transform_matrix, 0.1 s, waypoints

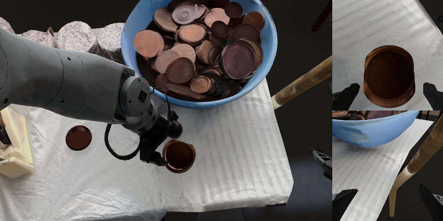R 251 -400 161, 73 32 -60, 39 -92 -2, 82. L 305 -46 79, -19 -38 -91, -89 45 0, 81. Camera 98 -4 812, 39 -5 -92, -13 -99 0
right matrix: 0.564 0.387 0.729 0.251 0.217 -0.922 0.321 -0.400 0.796 -0.022 -0.604 0.161; gripper: 0.082
left matrix: -0.407 -0.893 -0.194 0.305 -0.809 0.451 -0.377 -0.046 0.424 0.003 -0.906 0.079; gripper: 0.081

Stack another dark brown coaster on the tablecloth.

left matrix: -0.407 -0.893 -0.193 0.299 -0.809 0.451 -0.377 -0.050 0.424 0.003 -0.906 0.064; gripper: 0.082
